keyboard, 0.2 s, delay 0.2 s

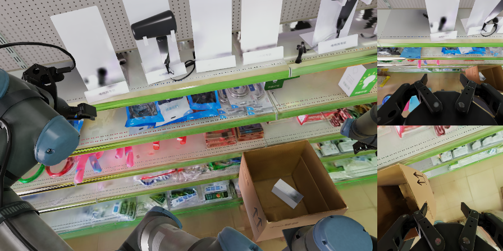R 755 1047 568, 2 100 8, 99 0 -17, 87. L -372 477 415, -7 87 49, 99 0 15, 88. Camera 914, -8 79 61, 99 10 0

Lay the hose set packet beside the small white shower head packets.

R> a1 f1
